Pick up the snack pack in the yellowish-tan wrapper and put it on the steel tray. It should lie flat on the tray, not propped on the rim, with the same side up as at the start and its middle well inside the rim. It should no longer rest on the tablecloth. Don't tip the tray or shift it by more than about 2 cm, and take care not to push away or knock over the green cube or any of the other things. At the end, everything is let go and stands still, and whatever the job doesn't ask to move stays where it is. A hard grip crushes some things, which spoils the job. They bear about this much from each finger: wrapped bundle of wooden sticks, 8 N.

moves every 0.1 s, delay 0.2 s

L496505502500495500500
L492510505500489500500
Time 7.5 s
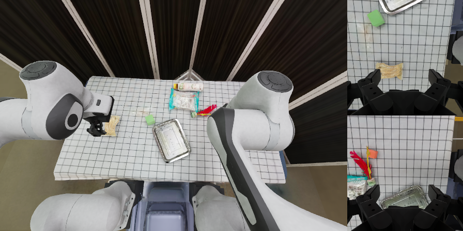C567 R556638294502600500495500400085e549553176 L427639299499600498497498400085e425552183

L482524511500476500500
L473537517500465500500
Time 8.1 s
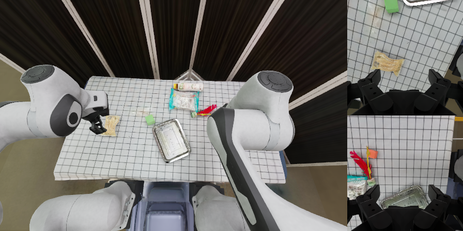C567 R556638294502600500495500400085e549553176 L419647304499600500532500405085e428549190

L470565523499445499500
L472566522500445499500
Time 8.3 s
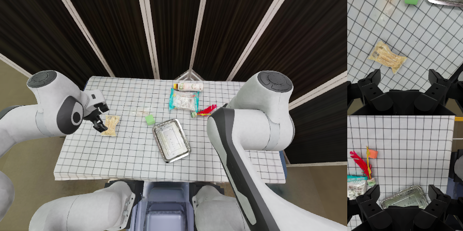C567 R556638294502600500495500400085e549553176 L413656307499600500557500418085e429547198

L474572521500445499500
L476577520500446499500
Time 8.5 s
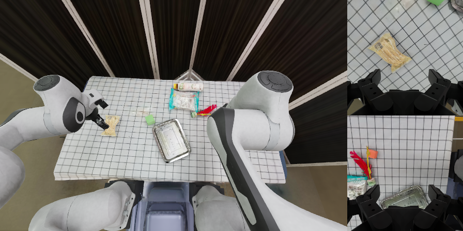C567 R556638294502600500495500400085e549553176 L407666311499600500582501442085e429545210

L481577517499457499500
L486576514499469498500
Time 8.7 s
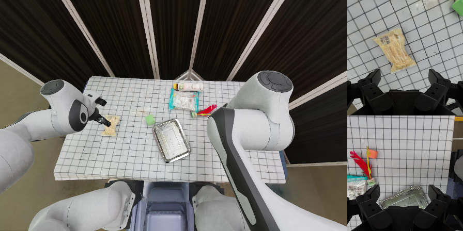C567 R556638294502600500495500400085e549553176 L402676314499600501594501467085e426544221

L491561512499481499500
L495547510499490499500
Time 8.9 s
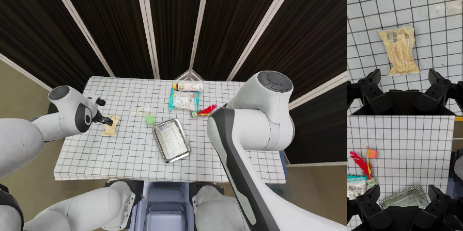C567 R556638294502600500495500400085e549553176 L401684315499600501598501481085e424545229

L497528509499495500500
L498515508
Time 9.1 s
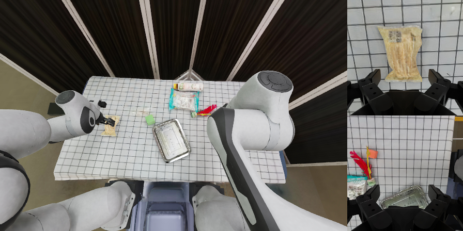C567 R556638294502600500495500400085e549553176 L399695316501600500600499491085e420547240

L498506506
L498503505
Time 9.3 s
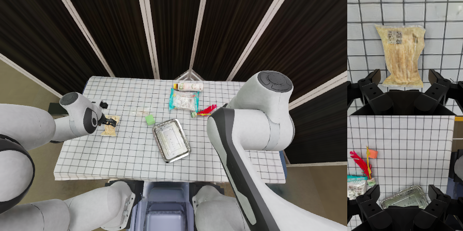C567 R556638294502600500495500400085e549553176 L399698316501600499600499492085e419548244

L498503503
L499504502
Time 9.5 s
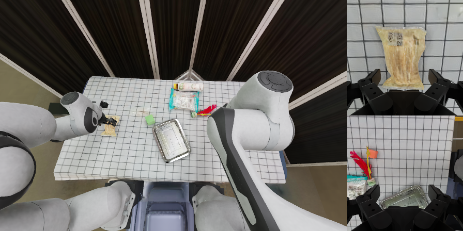C567 R556638294502600500495500400085e549553176 L399697317501600500600499493085e418549244

L499504501
L499504501
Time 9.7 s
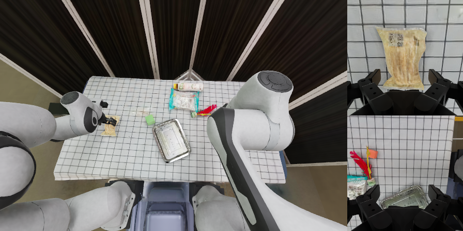C567 R556638294502600500495500400085e549553176 L399697317500600500600500493085e418549244

L500503501
hold
